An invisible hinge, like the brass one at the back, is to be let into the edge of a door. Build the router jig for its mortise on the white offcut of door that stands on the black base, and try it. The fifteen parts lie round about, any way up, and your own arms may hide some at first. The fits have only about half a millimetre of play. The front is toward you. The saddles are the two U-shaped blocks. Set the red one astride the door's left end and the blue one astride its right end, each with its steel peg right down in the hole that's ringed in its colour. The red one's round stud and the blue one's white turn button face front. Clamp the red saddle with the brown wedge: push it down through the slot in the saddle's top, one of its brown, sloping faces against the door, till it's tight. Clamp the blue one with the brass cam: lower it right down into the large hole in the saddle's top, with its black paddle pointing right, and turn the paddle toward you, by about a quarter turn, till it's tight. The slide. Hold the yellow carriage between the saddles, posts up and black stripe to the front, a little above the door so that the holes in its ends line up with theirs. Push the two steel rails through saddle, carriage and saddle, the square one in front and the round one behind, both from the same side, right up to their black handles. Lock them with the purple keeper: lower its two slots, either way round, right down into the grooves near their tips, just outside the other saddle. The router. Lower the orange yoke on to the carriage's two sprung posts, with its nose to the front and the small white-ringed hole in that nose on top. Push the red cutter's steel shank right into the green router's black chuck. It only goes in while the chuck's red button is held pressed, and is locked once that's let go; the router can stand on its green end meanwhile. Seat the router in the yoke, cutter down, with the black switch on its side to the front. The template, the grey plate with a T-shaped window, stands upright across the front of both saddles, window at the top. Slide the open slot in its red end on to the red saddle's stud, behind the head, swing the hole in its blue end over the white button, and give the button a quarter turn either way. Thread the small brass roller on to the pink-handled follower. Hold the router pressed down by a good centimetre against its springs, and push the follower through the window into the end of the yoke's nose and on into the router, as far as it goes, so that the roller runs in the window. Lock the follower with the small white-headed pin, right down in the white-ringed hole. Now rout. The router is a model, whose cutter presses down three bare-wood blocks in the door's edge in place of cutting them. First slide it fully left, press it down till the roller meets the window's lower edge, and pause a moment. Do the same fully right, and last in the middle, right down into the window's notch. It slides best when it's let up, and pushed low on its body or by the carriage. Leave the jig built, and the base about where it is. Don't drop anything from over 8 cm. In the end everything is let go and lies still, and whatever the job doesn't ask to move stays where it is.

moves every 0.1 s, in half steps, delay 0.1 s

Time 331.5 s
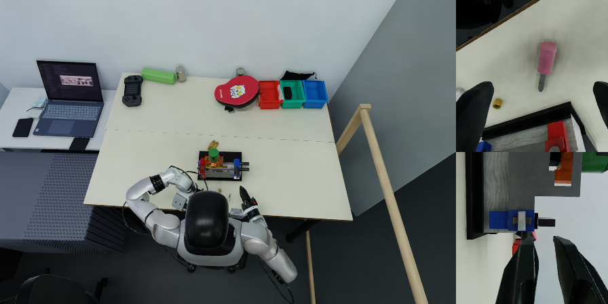C562 R521755345461501592497400500016e558739263 L472765336512599505417507555081e427720322

L492510504508504504500
L494512500504502502500
L492510502506502502500
L494506504
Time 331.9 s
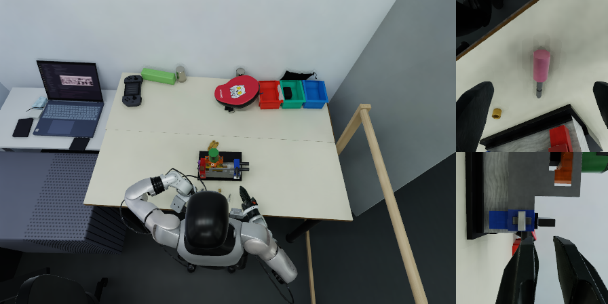C562 R521755345461501592497400500016e558739263 L470768336509599509420502560081e426719321

L498500506
L500494508
L502494508
L502494508
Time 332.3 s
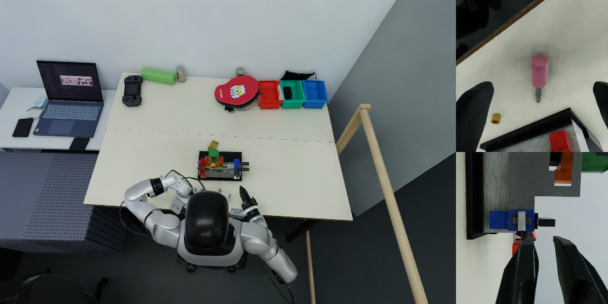C562 R521755345461501592497400500016e558739263 L469769335508599510421500561081e426719321

L502494508
L502494508
L502496506
hold
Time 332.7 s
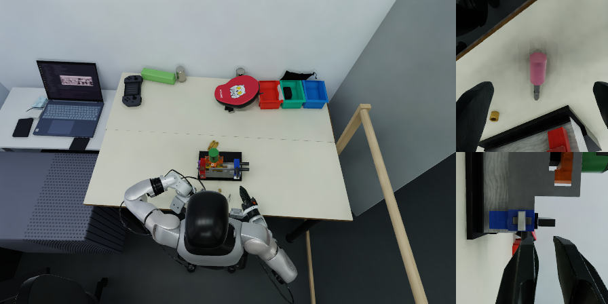C562 R521755345461501592497400500016e558739263 L469769336508599511420500560081e426719321

hold
hold
hold
L502516500500502502460
